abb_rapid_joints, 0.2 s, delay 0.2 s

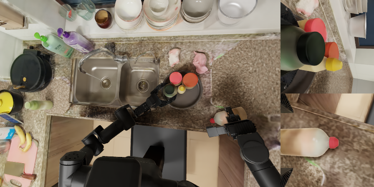R joints 97 -69 -71 -134 24 10 68, 254 -458 93, 6 -16 -99, 94 35 0, 107. L joints -6 19 -48 -115 14 31 0, 403 -142 86, 60 -73 -33, -78 -63 0, 83. Camera 319 -170 1019, 5 24 -97, 7 -97 -23
T_ROB_R: MoveAbsJ [96.6,-69.3,-71.2,-133.9,23.8,10.0,68.0], vmax, fine, tool0;
T_ROB_R: g_MoveTo 106.8;
T_ROB_L: MoveAbsJ [-6.3,19.3,-47.6,-114.7,14.2,31.2,0.0], vmax, fine, tool0;
T_ROB_L: g_MoveTo 82.6;

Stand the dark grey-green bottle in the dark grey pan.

T_ROB_R: MoveAbsJ [96.7,-70.1,-70.4,-133.2,24.2,10.4,67.0], vmax, fine, tool0;
T_ROB_R: g_MoveTo 106.1;
T_ROB_L: MoveAbsJ [-6.3,19.4,-47.7,-114.7,14.3,31.4,-0.1], vmax, fine, tool0;
T_ROB_L: g_MoveTo 41.4;
